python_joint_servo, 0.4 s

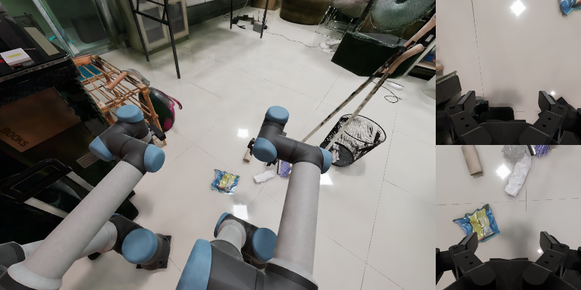R joints -205 -116 116 -92 -90 16, 343 -261 323, 4 -1 -100, -66 -75 -1, 85. L joints -204 -115 115 -90 -89 19, 338 250 321, 1 2 -100, -68 -73 -2, 85. Camera -95 -45 980, 62 -2 -78, -1 -100 2
right.servo_j([-3.582, -2.023, 2.021, -1.607, -1.566, 0.285])
right.gripper.move(0.085)
left.servo_j([-3.561, -2.016, 2.014, -1.568, -1.550, 0.325])
left.gripper.move(0.085)

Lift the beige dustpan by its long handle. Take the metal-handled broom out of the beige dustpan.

right.servo_j([-3.813, -1.907, 2.080, -1.961, -1.366, 0.060])
